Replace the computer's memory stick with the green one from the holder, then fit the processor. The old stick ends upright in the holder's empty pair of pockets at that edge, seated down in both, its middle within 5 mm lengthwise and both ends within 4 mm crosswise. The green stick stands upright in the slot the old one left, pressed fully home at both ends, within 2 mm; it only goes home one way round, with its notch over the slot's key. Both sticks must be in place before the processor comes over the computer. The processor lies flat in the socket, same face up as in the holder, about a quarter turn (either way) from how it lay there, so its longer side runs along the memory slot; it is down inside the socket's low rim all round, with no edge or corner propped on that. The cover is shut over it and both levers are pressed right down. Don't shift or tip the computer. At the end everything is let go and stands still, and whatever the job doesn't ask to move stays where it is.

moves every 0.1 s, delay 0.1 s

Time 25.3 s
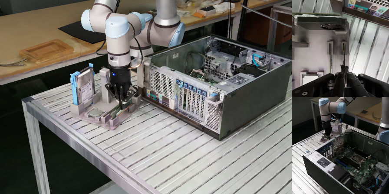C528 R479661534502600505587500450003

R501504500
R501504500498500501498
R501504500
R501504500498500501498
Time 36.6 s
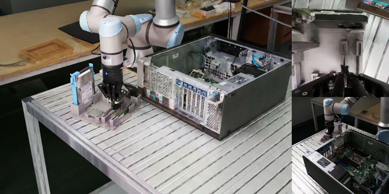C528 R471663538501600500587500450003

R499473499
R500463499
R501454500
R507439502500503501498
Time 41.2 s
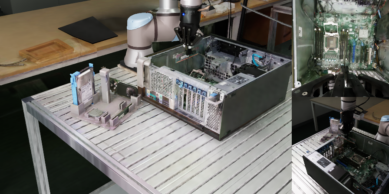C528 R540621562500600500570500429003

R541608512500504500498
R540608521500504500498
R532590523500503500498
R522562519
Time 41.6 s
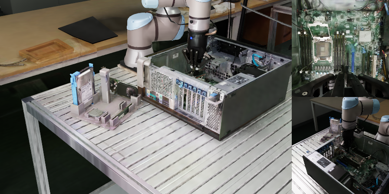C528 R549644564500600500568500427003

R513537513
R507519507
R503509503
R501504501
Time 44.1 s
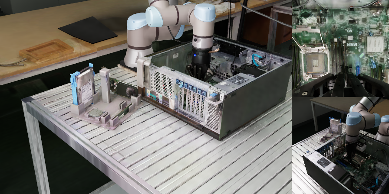C528 R553659568500600500567500426003

R500502501
R500502501
R500503501
R500503501
R500503501
R500500500
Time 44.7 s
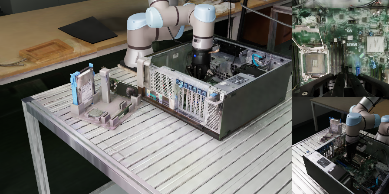C528 R553660567500600500567500426003

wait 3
R500500500
R500500501
R500501501
hold
hold
R500502501
R500502501
R500502501
R500502501
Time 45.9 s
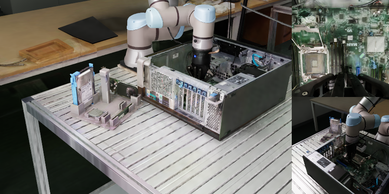C528 R553660567500600500567500426003

R500502501
R500502501
R500502501
R500500500
hold
R500499500
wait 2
R500499500500500500514
R500499500500500500513
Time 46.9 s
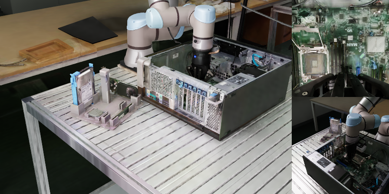C528 R553660567500600500567500426003

R500499500500500500513
R500499500500500500513
R500499500500500500506
hold
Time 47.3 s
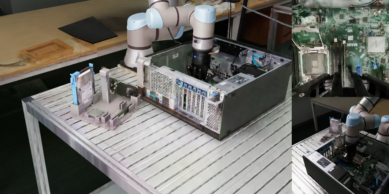C528 R553660568500600500567500426016

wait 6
R500494499
R500488499
R500479500
R500471500
R499464500500500500539
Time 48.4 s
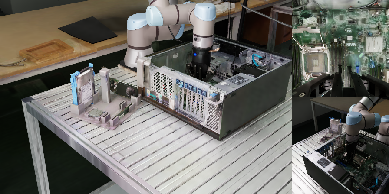C528 R553658567500600500567500426015

R497458499500500500539
R490450497500508500539
R483442495500517500539
R475438493500525500529
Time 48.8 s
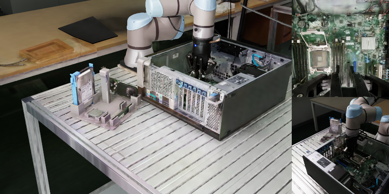C528 R552648567500600500566500424032

R469436491500530500514
R464436489500533500500
R460438488500534500500
R469453491500526500500
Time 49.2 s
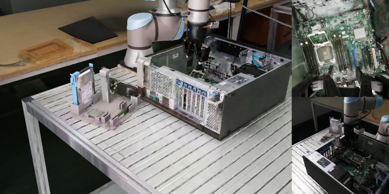C528 R545633565500600500546500411054

R478468494500518500500
R487482497500510500500
R493491498500505500500
R497496499
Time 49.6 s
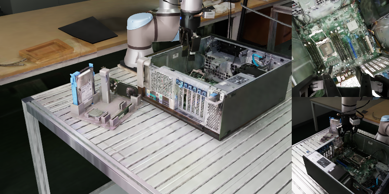C528 R539623563500600500530500405054

hold
hold
hold
R501502500
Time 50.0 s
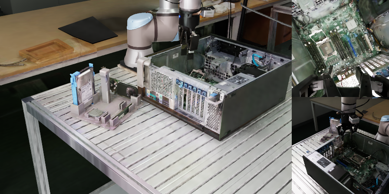C528 R538622563500600500528500404054

R501502500
R501502500
R501502501
R500502501
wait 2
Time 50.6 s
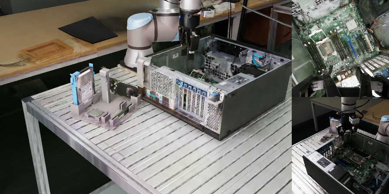C528 R539623563500600500529500404054

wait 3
R493499494500502500500
R475499479500508500500
R446498460500516500500
R411497441500524500500
R375498430500532500500
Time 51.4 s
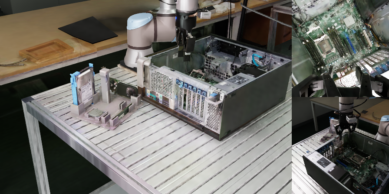C528 R533623559500600500523500403054

R393498444500527500500
R372499448500530500500
R404499465500522500500
R385500469500526500500
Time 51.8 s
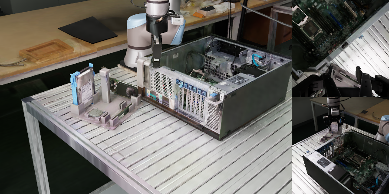C528 R505623544500600500499500400054

R373501477500527500500
R397500484500522500500
R398501490499521500500
R419501496499517500500
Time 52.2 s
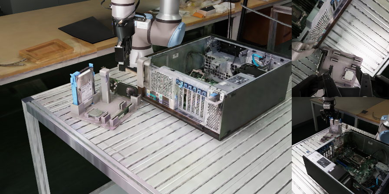C528 R478623539500600501478501402054

R443500498499512500500
R464500499500507500500
R480499499500504500500
R490499499
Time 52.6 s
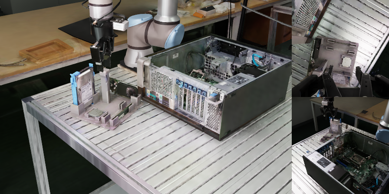C528 R463623538500600500467500405054

R495499499
R498499499
hold
hold
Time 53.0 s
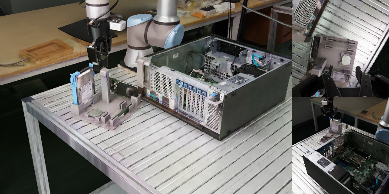C528 R461623538500600500466500406054

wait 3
R498509498
R492532494500504500500
R486562490500508500500
R481592489500512500500
R480609492500515500500
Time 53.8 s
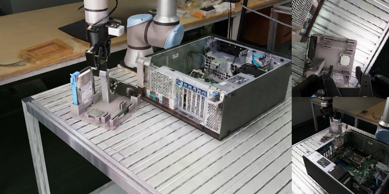C528 R459629536500600500464500407054

R482610497500515500500
R487592502500513500500
R492564504500509500500
R496539504500506500500
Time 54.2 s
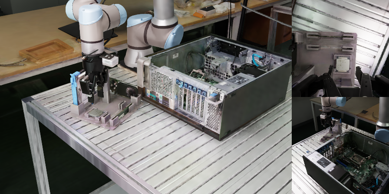C528 R455654535500600500453500412054

R498521503500503500500
R499510502
R500505501
R500503501
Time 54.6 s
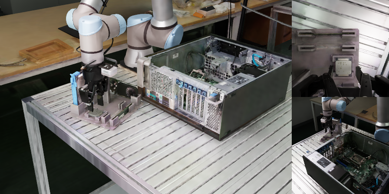C528 R454661535500600500450500413054

hold
hold
hold
hold
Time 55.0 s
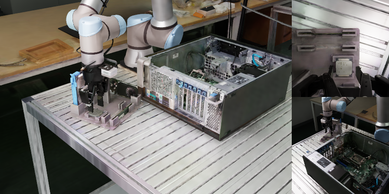C528 R454662536500600500450500414054

hold
R500501500
R500503500
R500504500
R500506500
R500506500
R500506500
R500505500
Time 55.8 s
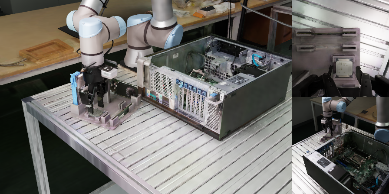C528 R454663536500600500450500414054

R500505500
R500504500
R500504500
R500504501
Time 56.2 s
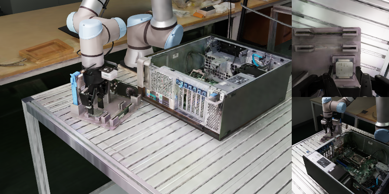C528 R454664536500600500450500414054

R500504501
R500505501
R500504500
R500504500
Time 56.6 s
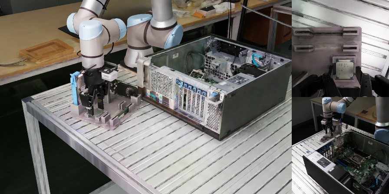C528 R454665536500600500450500414054

R500504500
R500504500
R500503500
R500502500
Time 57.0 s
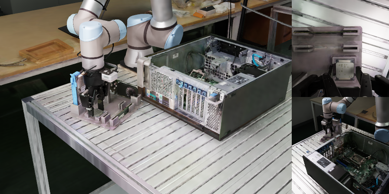C528 R454666536500600500450500414054

hold
R500501500500500500460
R500500500500500500460
R500500500500500500460
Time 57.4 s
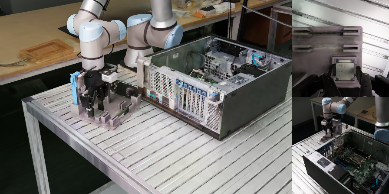C528 R454667536500600500450500414054

hold
R500500500500500500460
R500500500500500500460
R500500500500500500460
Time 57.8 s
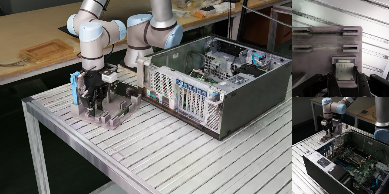C528 R454667536500600500450500414040

R500500500500500500460
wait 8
R500498499
R500496499
R500492499
R500488499
R500480499
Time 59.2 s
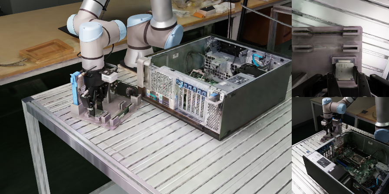C528 R454666536500600501450500414040

R500473499
R500464499
R501457499
R503445501500494500490
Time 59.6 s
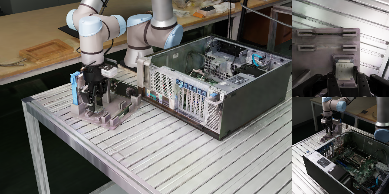C528 R454661536500600501450500414040

R506436503500488500490
R511429506500481500490
R515425508499478500490
R521425511499475500490
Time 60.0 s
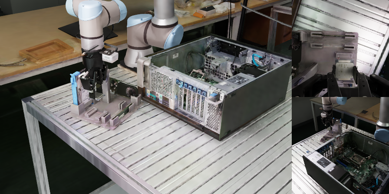C528 R455647537500600501457501410040

R526425514499474500490
R531428517499474500490
R536430519500474500490
R529447515500480500490
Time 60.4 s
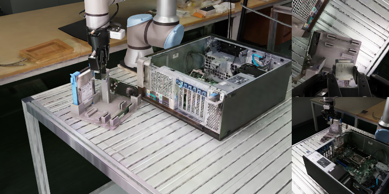C528 R461629540500600500477500403040

R520464511500487500490
R512479506500492500490
R506489503500496500490
R503494501
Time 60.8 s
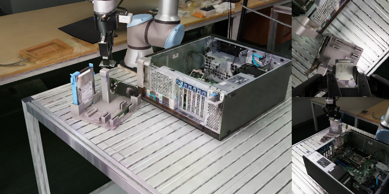C528 R467619543500600501490501401040

R501496500
R501497499
hold
hold
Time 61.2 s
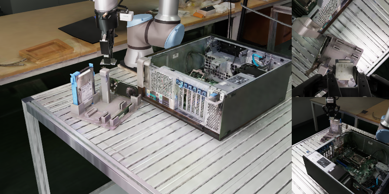C528 R467618543500600501492501400040

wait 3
R514501504500497500490
R551502515500486500490
R598505535500472500490
R638509560500458500490
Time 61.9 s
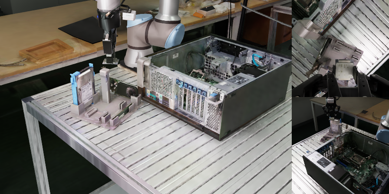C528 R472618544500600500495500400040

R619508556500464500490
R624513574500459500490
R587511558500470500490
R584513566500468500490
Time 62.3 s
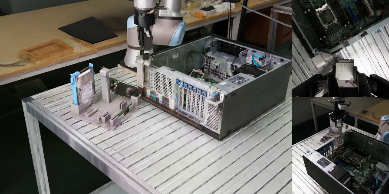C528 R502619556500600500527500404040

R567513559500473500490
R548510545500480500490
R530507531500487500490
R515505518500493500490
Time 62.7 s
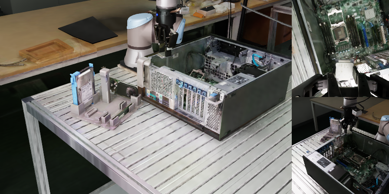C528 R519622570500600500548500412040

R507503509501497500490
R503502505
R501502503
R501501502
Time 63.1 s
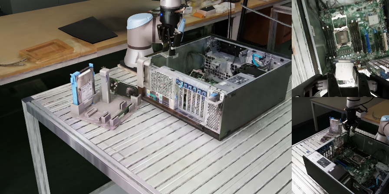C528 R522623573500600500551500414040

hold
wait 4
R504507499499498500490
R516527501499495500490
R532553506499491500490
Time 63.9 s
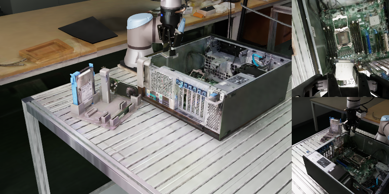C528 R523623573500600500552500414040

R547577516500487500490
R556592528500485500490
R555591537500485500490
R545576537500487500490
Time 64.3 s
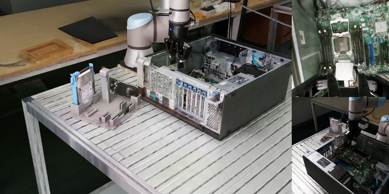C528 R532640576500600500559500419040

R531552529500491500490
R518531519500494500490
R509516510
R504507505
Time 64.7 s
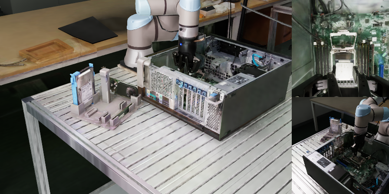C528 R541654583500600500566500425040

R502503502
hold
hold
hold
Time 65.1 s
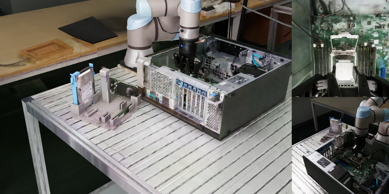C528 R542655584500600500567500426040

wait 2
R500507499
R500521499
R500528500
R500525500
R500518501
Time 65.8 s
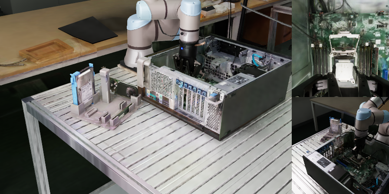C528 R542659584500600500567500426040

R500510501
R500505501
R500502500
hold
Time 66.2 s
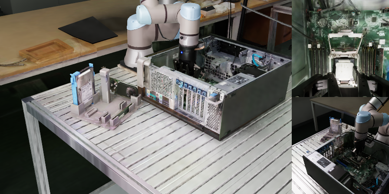C528 R542662584500600500567500426040

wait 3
R500501500
hold
hold
R500502500
R500502500
R500502500
hold
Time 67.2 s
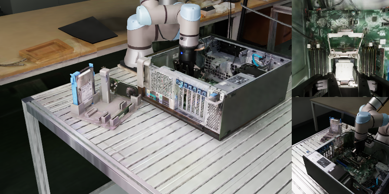C528 R542663584500600500567500426040

hold
hold
hold
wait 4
R499500502500500500514
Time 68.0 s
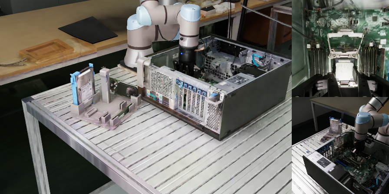C528 R542663584500600500567500426040

R497500503500500500512
R497500503500500500512
R497499503500500500512
R497497503500500500512
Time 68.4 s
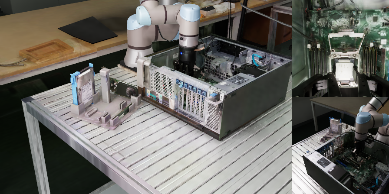C528 R542664584500600500567500426046

R500493500
R499488501
R499484502
R499473501
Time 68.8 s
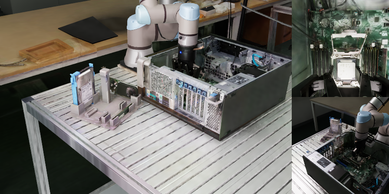C528 R541662585500600500567500426052

R499465500
R506456502500508500460
R512449503500516500460
R512459503500516500460
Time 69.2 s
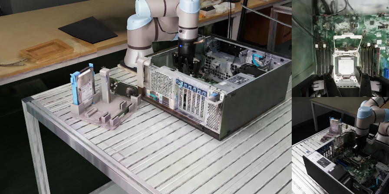C528 R541655585500600500566500425052

R510471503500513500490
R506483502499508500460
R503491501499504500473
R502495500499502500487
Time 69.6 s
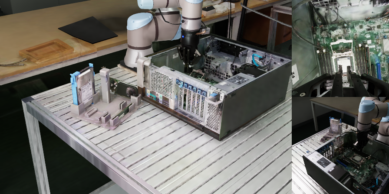C528 R544647586500600500557500418012

R501497500500501500488
R501498499500500500494
hold
hold
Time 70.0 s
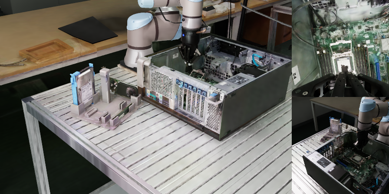C528 R544646586500600500555500417001

hold
hold
hold
hold
R501501501500503500500
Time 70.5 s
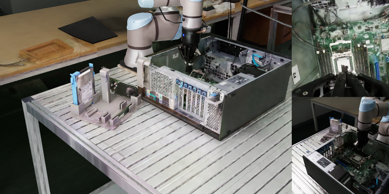C528 R544646586500600500556500417001

R502501502500506500500
R504501504501510500500
R506501506501514501500
R508501507501518501500
R510501508501521501500
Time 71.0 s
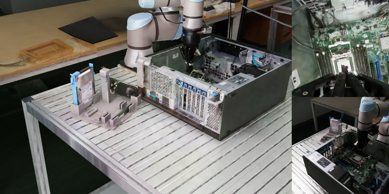C528 R545646587500600500550501413001

R512502509501525501500
R513502510502528501500
R514502511502530502500
R515502512502532502500
